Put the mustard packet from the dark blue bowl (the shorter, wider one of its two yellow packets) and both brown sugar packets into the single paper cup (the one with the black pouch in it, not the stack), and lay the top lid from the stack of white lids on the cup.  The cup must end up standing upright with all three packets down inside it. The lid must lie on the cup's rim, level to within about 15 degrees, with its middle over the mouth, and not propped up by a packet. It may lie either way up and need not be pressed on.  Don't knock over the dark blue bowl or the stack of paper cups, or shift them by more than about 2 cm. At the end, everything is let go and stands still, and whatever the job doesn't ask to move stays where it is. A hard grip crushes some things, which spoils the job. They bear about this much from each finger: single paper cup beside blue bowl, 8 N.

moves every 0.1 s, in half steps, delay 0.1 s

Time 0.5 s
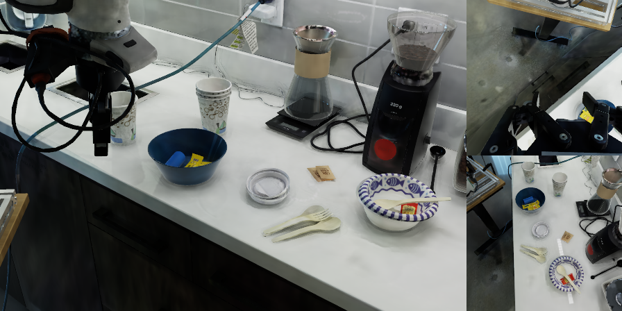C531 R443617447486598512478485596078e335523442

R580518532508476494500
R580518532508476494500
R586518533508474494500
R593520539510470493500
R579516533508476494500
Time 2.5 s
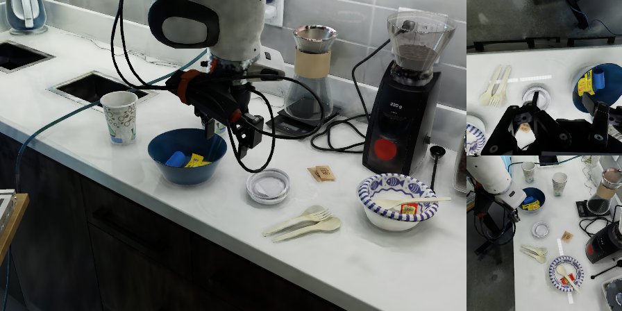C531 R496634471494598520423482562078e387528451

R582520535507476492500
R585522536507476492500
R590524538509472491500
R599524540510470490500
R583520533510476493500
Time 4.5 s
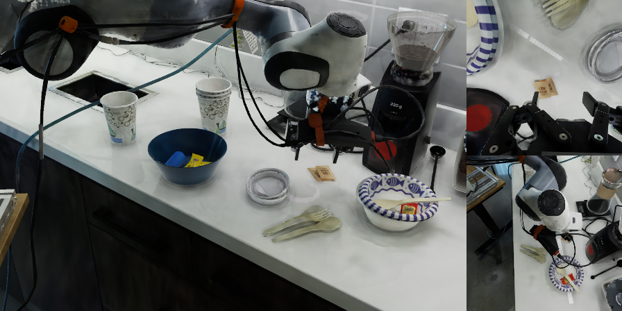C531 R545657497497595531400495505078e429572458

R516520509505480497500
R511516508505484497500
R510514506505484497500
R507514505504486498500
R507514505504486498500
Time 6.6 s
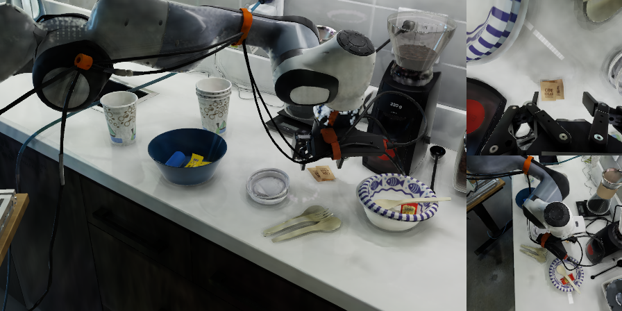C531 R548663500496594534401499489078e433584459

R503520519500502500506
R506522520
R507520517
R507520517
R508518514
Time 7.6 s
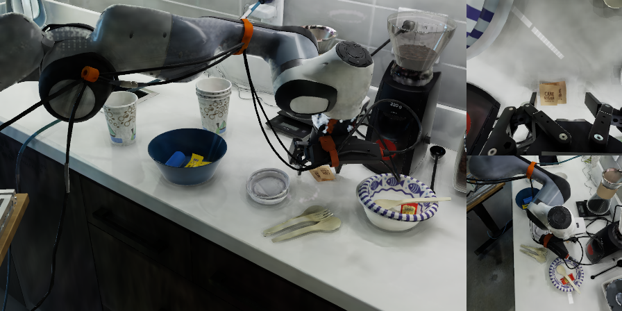C531 R547669504494594535401498488085e434588460

R508500507499506498500
R508502507499506498500
R507502505499506498500
R507502505
R505502502
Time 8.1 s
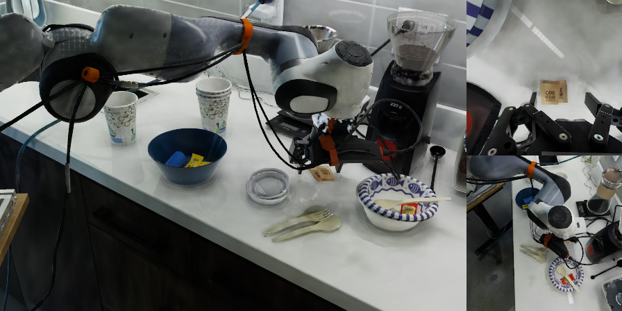C531 R548669505495594535401499490085e434589460

R504502500
hold
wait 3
R499506498
R499512503
R497514504
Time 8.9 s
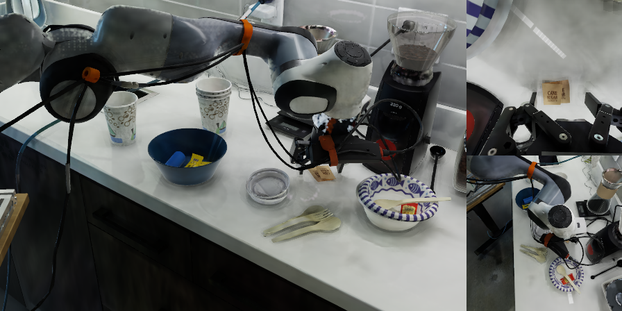C531 R549669505496594535400499491085e434589460

R498518505
R497518506
R497518506
R499518507
R500500500
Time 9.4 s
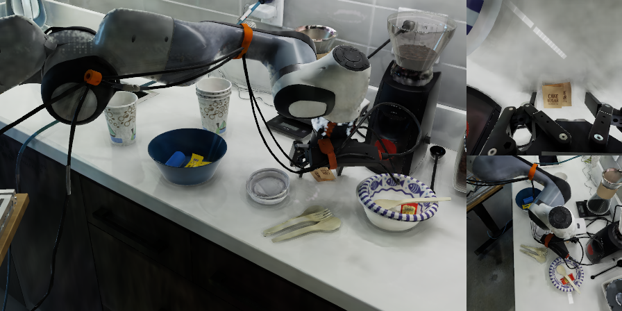C531 R549671506497594535400500491085e434590461

R500500500
hold
hold
hold
hold
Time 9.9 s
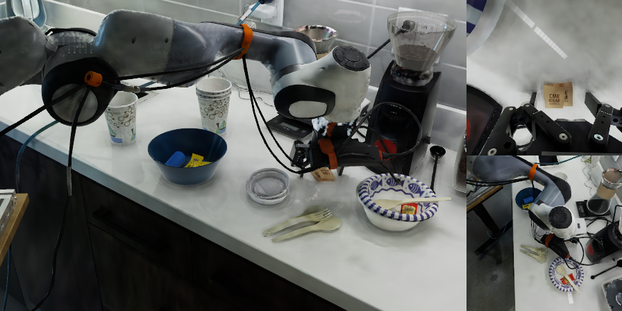C531 R549672506497594535400500491085e434591461

R496500500
R496500500
R493500499
R495500498e499492498
R496500500
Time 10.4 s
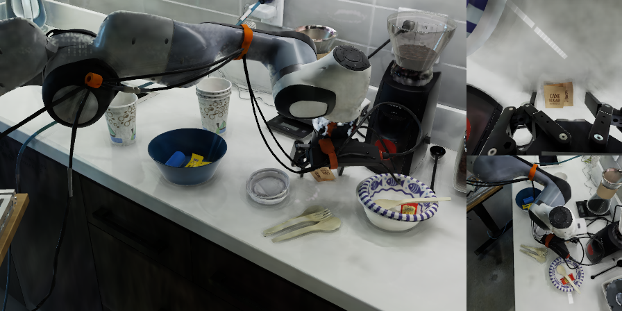C531 R549672506497594534400500491085e434591461

R496500500
Re499490498
hold
hold
hold
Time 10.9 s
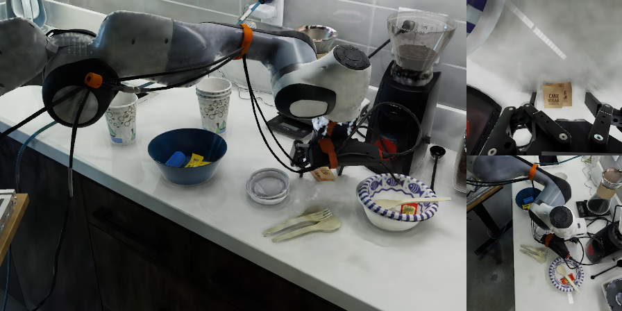C531 R549671506496594534400499491085e434591461

hold
hold
hold
hold
hold
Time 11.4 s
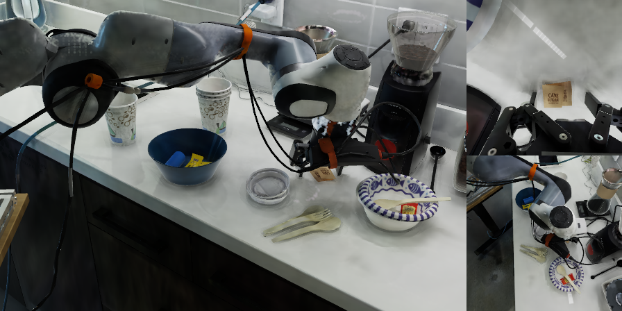C531 R549671506496594534400499491085e434591461

hold
hold
hold
R499500498500500500460
R500504500500500500460
R498508501501500502460
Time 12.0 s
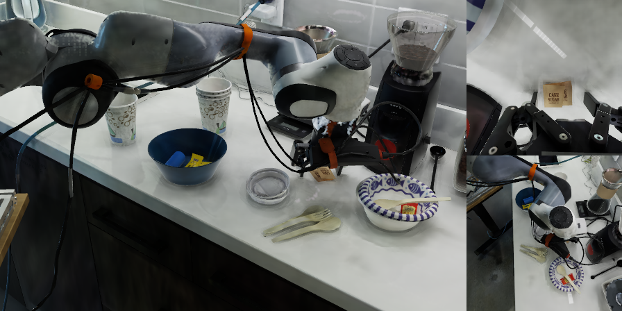C531 R549671506497594535400500491076e434591461

R494514501499500503468
R492518502499500503478
R491516500497500504488
R491516500
R493516499
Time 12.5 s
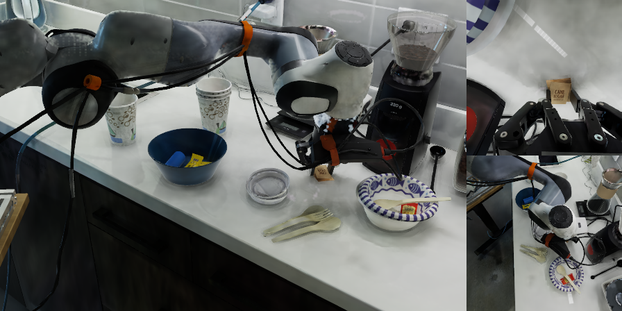C531 R550669506497593536400500491039e434591460

R493516499
R492520502
R493524504
R493528504
R500500500500500500500
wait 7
R500490500
R500480500
R497470499
R495460498
R489446497
R481438494
R479448495
R479462495
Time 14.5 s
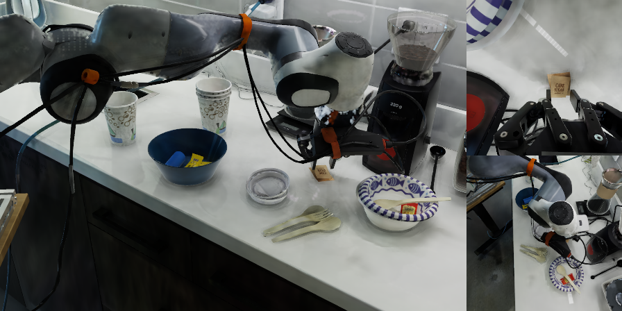C531 R550664506498593536400501491039e434589460

R482476496
R483486498
R486488499
R487488498
R490486498
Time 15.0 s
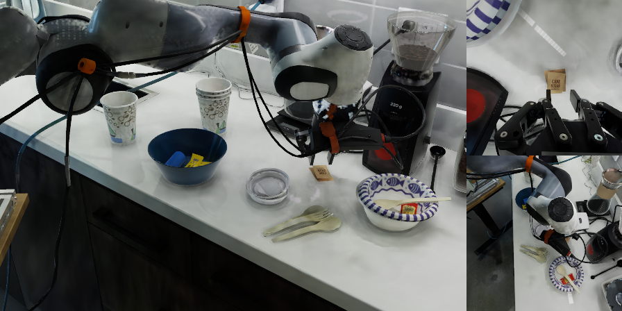C531 R549661506497594535400500491039e433585460

R493490499
R496496500
R501502502
R504506503
R506506503
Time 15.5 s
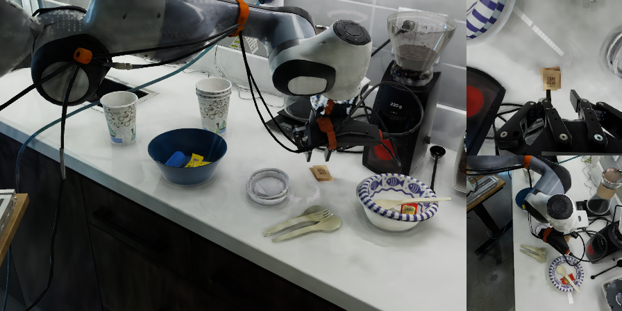C531 R547659505496594535400499491039e432581459

R508504502
R507502501
R507502501
R505502502
R504502503
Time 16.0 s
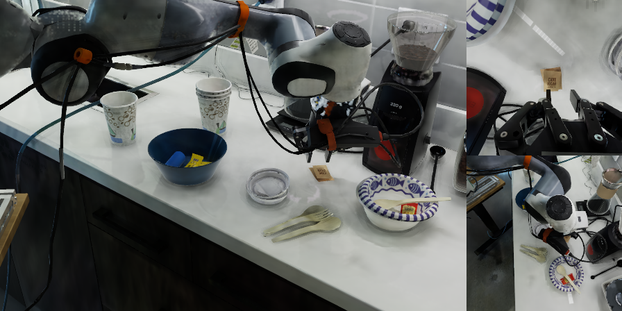C531 R547660505496593535400499492039e432581459

R504502503
R504502503
R504502503
R504502503
R504502503
R504502503
R504500500
R504500500
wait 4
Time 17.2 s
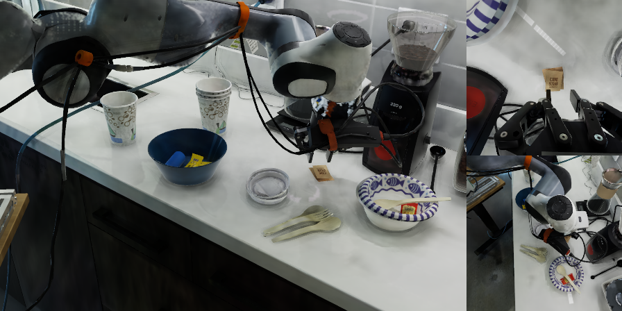C531 R548660506497593535400500492039e433582460

hold
hold
R497506499500498500529
R496512497500498500529
R496518497498498501526
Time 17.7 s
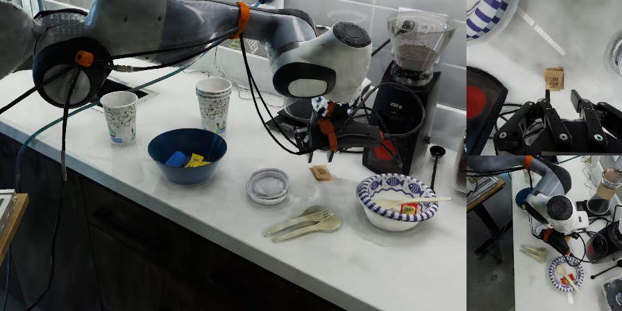C531 R548660506497593535400500492047e433582460

R498516496498498501517
R499516498500498500507
R501516497
R501516497500498500500
R504514498
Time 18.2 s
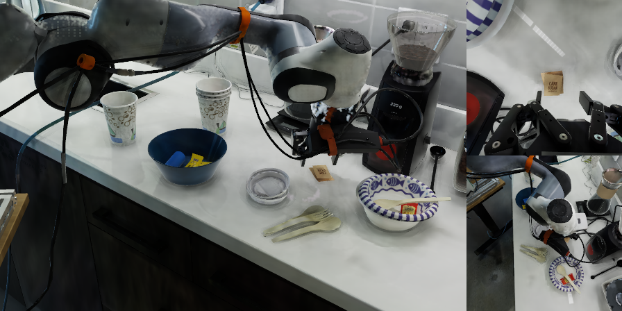C531 R547663505496594535400499490069e433584460

R505514497
R505516497499496498500
R503518496
R503514496
R502514499
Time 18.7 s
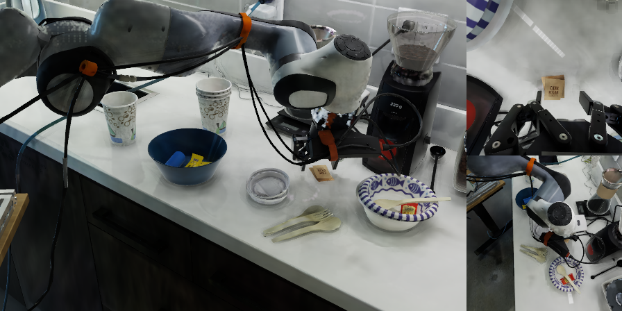C531 R548666505496594535401499489069e433586460

R503514501
R504516503
R503518505
R505520504
R505520504
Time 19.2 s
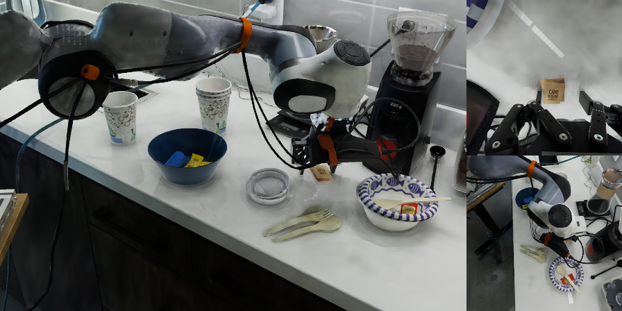C531 R547669506495594535401499488069e434587460

R506518506
R506518506
R505522504
R500500500500500500500
R500500500
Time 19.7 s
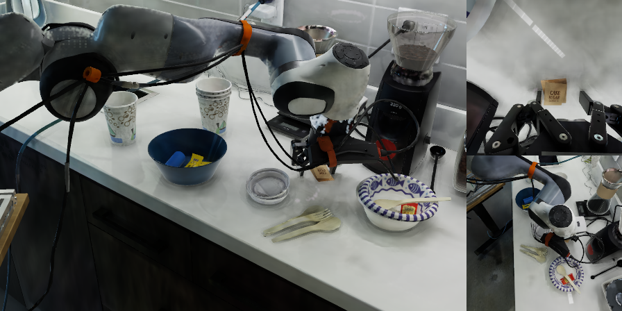C531 R547670507495594535401499488069e434588461

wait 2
R499506498
R497512499
R497512499
R497512499
R497512499
R497512499
R497512499
R497512499
R497512499
R497512499
R497512499500500500470
R498514501500500500470
R496518500500500500473
R494522501499500503484
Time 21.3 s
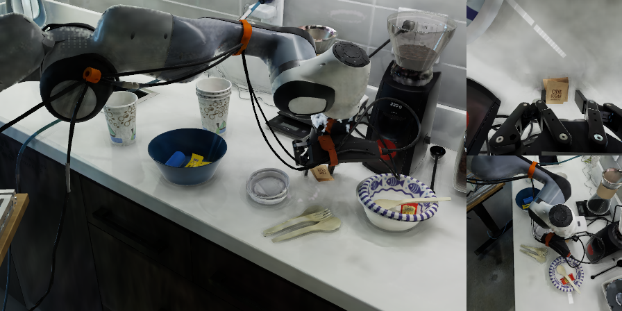C531 R548669507496593535401500488050e434589461

R493526499499500503494
R493526499e500504500
R493524499
R493526499
R493528499
R494528501
R500500500500500500500
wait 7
R500488500
R498476501
R494464501
R489450501
R479434500
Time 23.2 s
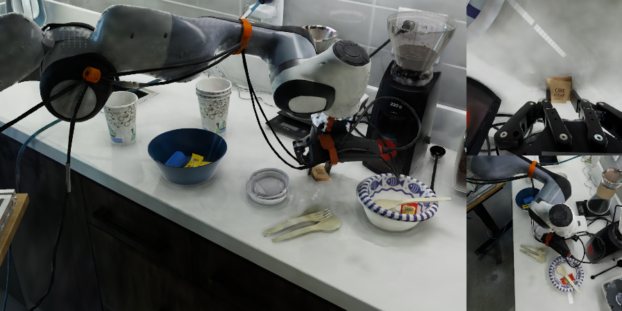C531 R548669507496593535401500488039e434588461

R470422500
R468434499
R470450498
R474468498
R478478498
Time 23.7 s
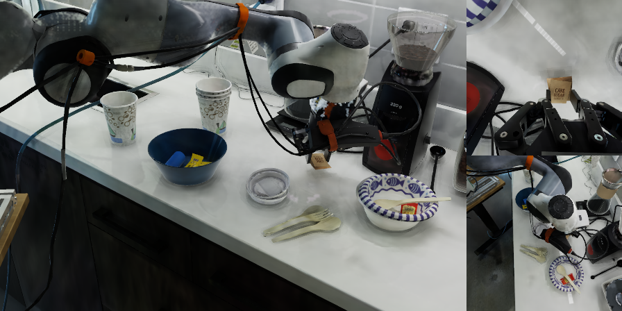C531 R547661507497594535401501488039e432582460

R483482498
R487480498
R486480499
R485488497
R485500497
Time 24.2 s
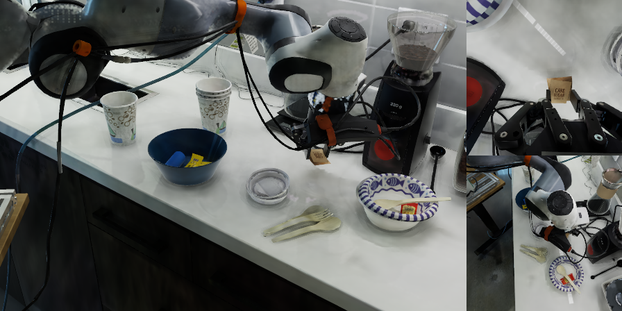C531 R546658507497594535401502488039e431578460

R488510499
R494514501
R499510503
R504504503
R505498502
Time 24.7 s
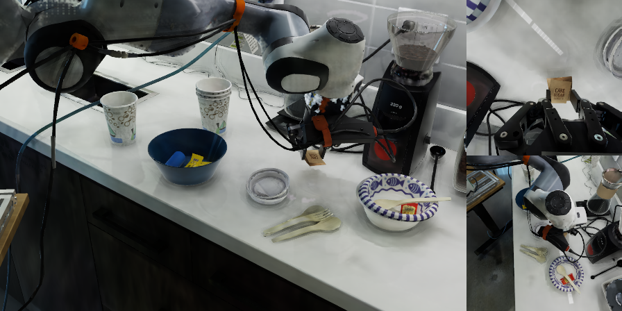C531 R544659507496593535401500488039e431575460

R505498502
R505498502
R504498500
R504498500
R504498500
R504498500
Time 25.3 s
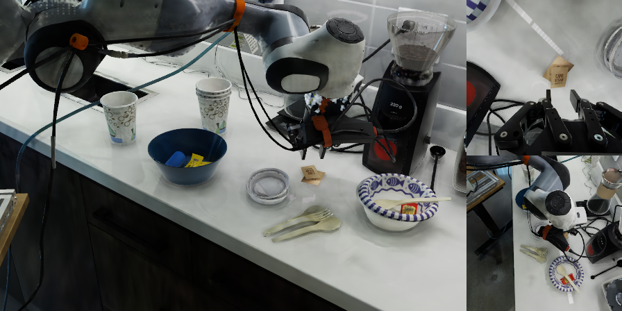C531 R544659507496593535401500488039e431575460

hold
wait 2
R501504502
R501504502
R498520496498500501507
R497532495498500501507
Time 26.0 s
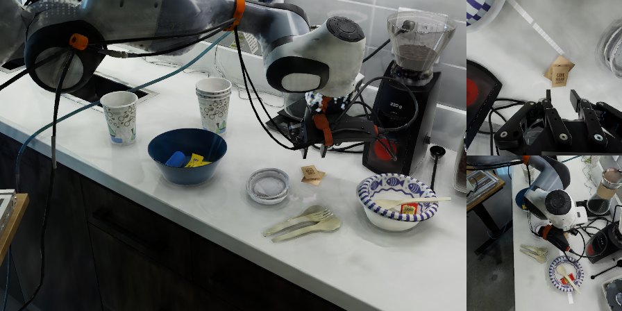C531 R545658507497593536401501488039e431575460

R497540490498500501505
R500536491
R500532491
R502526495
R502522495
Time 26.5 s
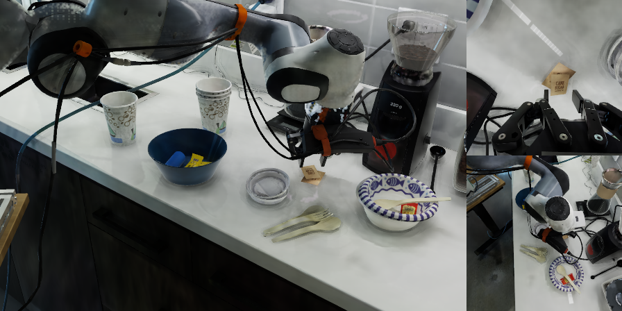C531 R544663506495593535401499489046e431578460

R500522496
R500522496
R500524496
R500520496
R500514496
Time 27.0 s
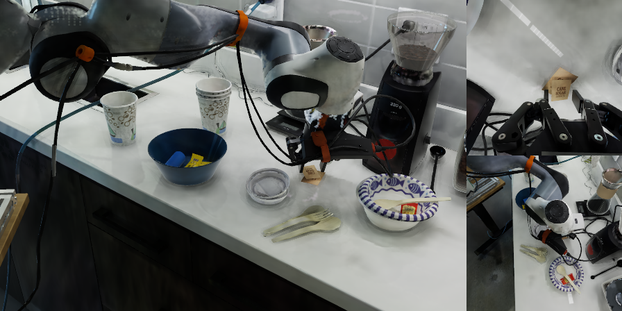C531 R544667506495594535401499490046e432579460

R499508498
R499504498
R499504498
R498504496
R496504497
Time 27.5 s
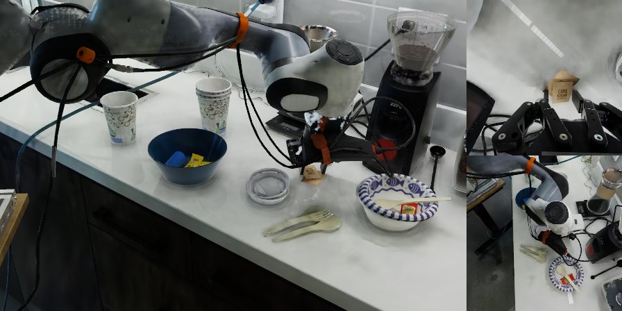C531 R545668506496594535401500489046e432580460

R495502498
R495498498
R495498498
R495498498
R495498498
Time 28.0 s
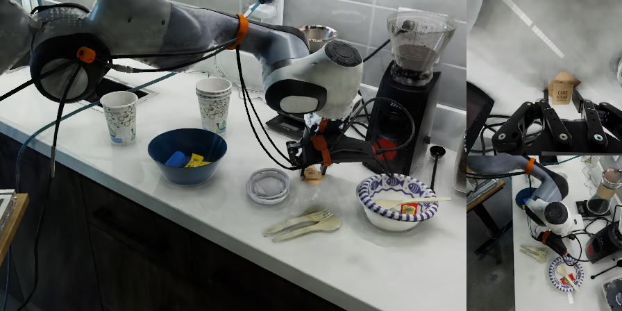C531 R545669506496594535401500488046e432580460

R495498498
R497498499
hold
hold
hold
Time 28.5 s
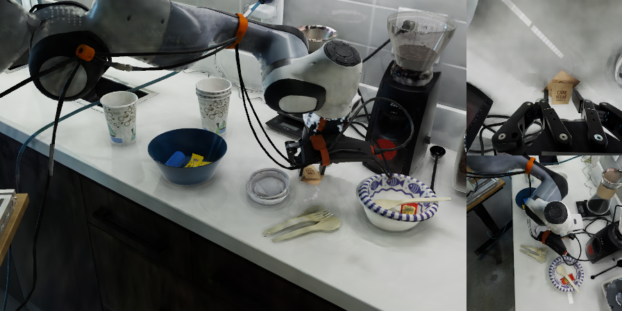C531 R544669506496594535401500488046e432579460

R502496499500502500486
R502494499500500500486
R500496500498500501490
hold
hold
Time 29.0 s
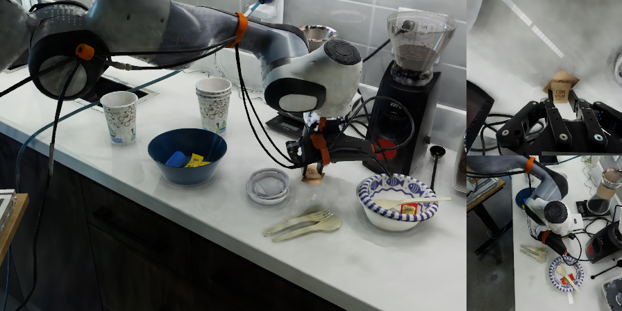C531 R544668506496594535401500489033e432579460

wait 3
R497486499
R497472499
R493458499
R488448499
R478440501
R467438502
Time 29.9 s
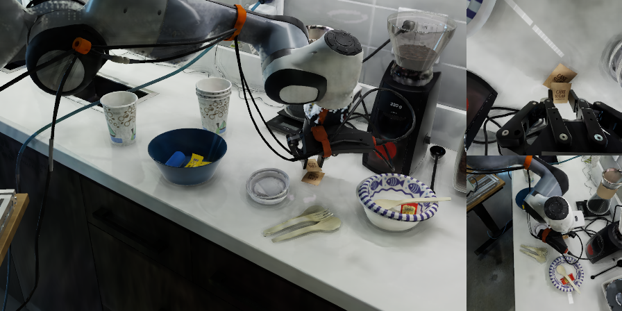C531 R544664506497594535401501488033e431577460

R469456501
R472474499
R479490500
R486500499
R490502498
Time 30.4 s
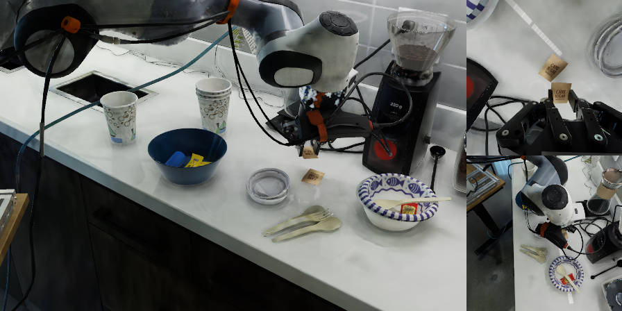C531 R541656506496594534401501487033e428569459

R493500499
R496498500
R498496501
hold
hold
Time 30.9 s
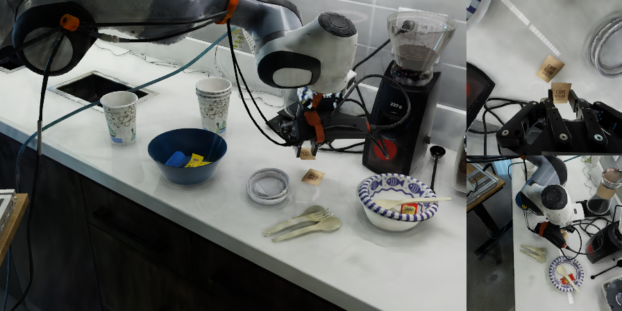C531 R540656506496594534401500488033e428568459

hold
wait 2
R475490509501504497500
R448480517501510497500
R425468524501512497500
R408460527499514498500
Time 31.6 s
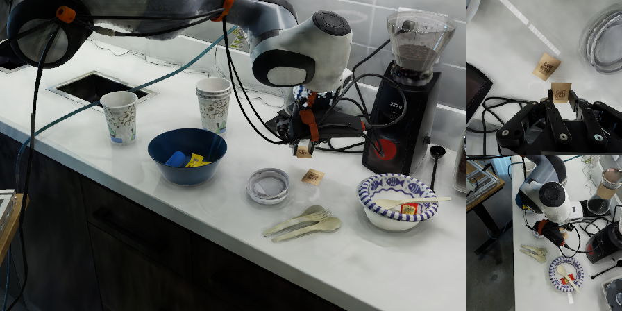C531 R538656507496594534400500490033e426565459

R401458523499514498500
R398460521499514498500
R398462518499516498500
R398462518501516497500
R400462521501516497500
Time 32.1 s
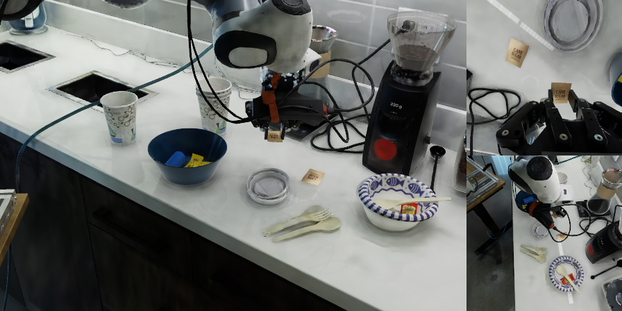C531 R521648512499594534400499500033e413547460

R401464523500514496500
R405464526500514496500
R407464529500514496500
R408464531502514495500
R409466533502514495500
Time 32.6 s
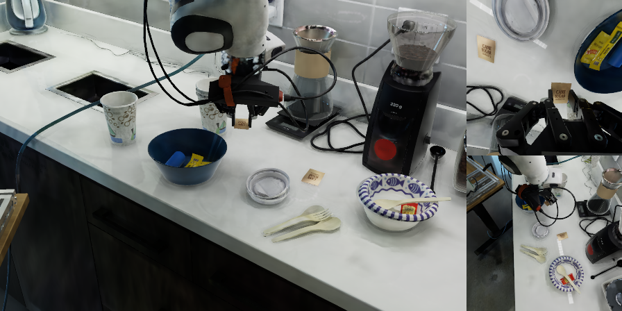C531 R503643517501594534400498509033e398534459

R409466533502514495500
R411468534502516495500
R412468535501516493500
R414470539501514493500
R415470541501514493500
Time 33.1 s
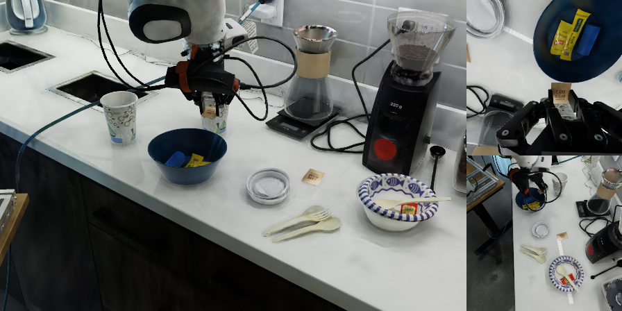C531 R486639522504594534402498519033e383527458

R416470543502514495500
R418472542502514495500
R419474543502514495500
R420474545501514493500
R419476548501514493500
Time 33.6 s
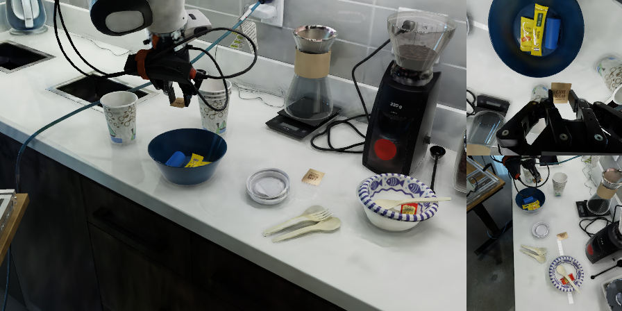C531 R468636529507594533404497528033e370523456

R420476550501514493500
R422478549501514493500
R423480548501512493500
R428480548501512493500
R436482546501510493500
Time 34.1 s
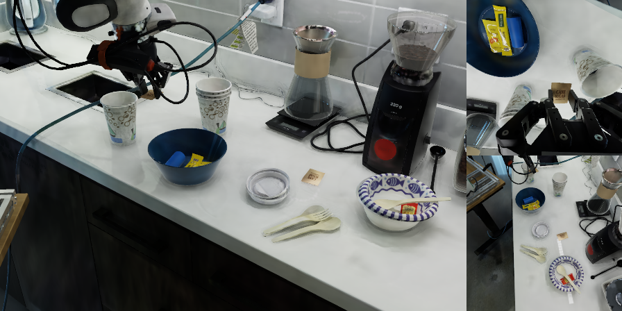C531 R451635536510594532407497537033e359521454

R451482540501508493500
R462482536500506491500
R472482533500506491500
R478484532500504491500
R482484530501502493500
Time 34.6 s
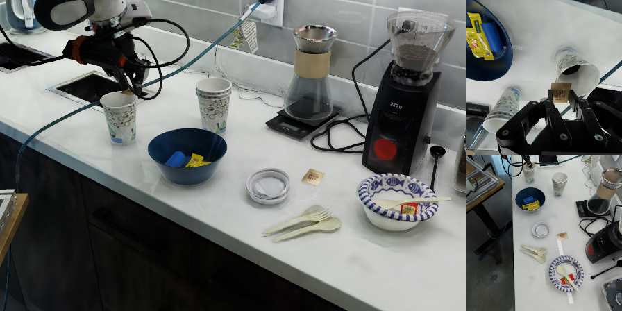C531 R440635541512594531410497543033e352521453

R486484530501500493500
R490482528501500493500
R493482529501500493500
R493482529502500492500
R491482530502500492500
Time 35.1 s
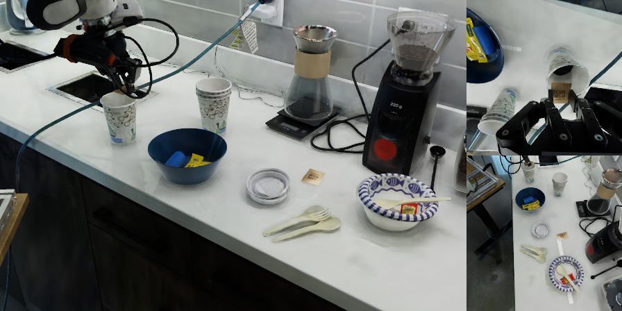C531 R436635543513594530411497546033e350521452

R494482528501498493500
R500482525501498493500
R506482524501496493500
R508482523501496493500
R508482523501496493500
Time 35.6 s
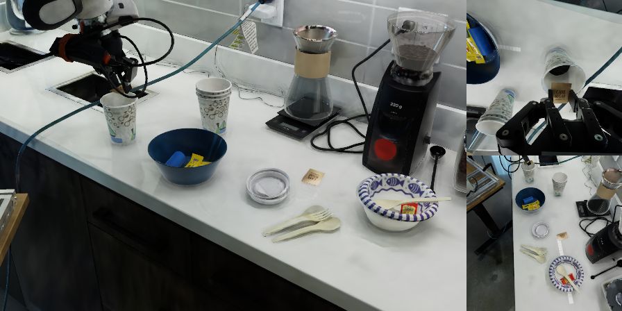C531 R434635543513594530412498547033e349521452

R508482523501496493500
R507484521502498495500
R507488517
R507492512
R506496506
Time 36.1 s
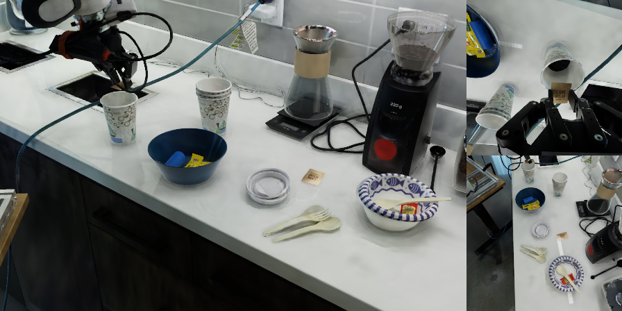C531 R434633546516594531411500546033e348521452

R504500503
R503502501
R502504499
R502504499
R502504499
R503504501
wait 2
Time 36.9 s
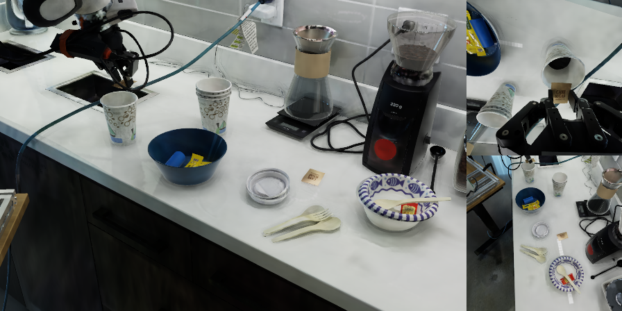C531 R435632546516594531411500546033e349521452

hold
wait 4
R485508485
R474518473
R472536472493498504500
R472544474488498504500
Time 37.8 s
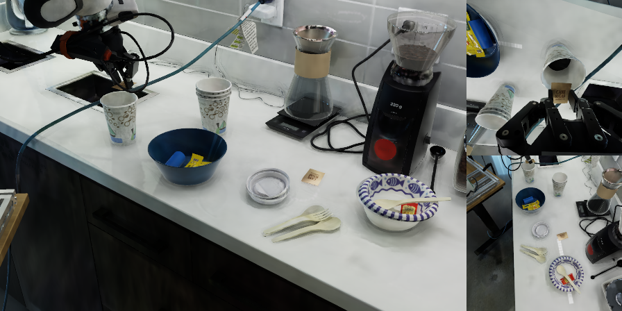C531 R435633546516594531411500546033e349521453

R478544480487498505500
R485536485488500507500
R491532487489502506500
R495526491490502507500
R495524496490502507500
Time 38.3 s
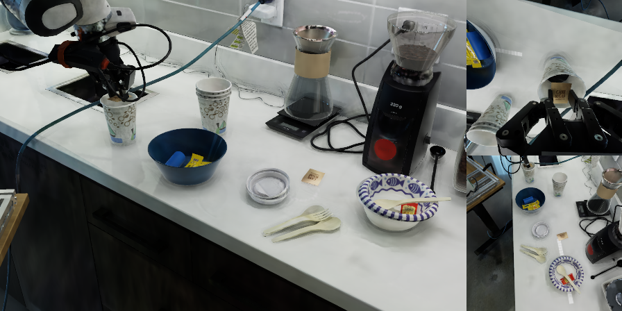C531 R432640543513596525410501545033e351521455

R495520498490502507500
R496520500490502507500
R496520500492500506500
R496516500494500506500
R497510499496502505500
